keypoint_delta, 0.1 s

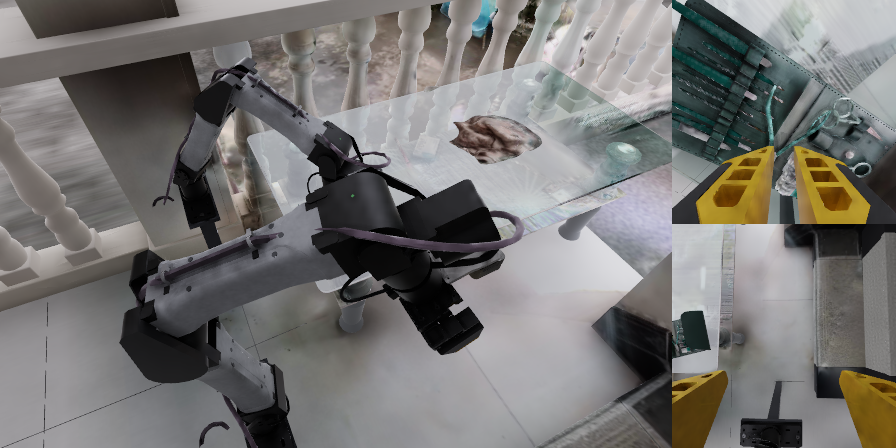R 136 484 279, 44 87 21, 42 0 -91, 94. L 13 753 652, 9 99 14, 94 -4 -34, 15. Camera 791, 0 76 65, 100 0 0

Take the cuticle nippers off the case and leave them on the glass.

L494516501488501506496499503
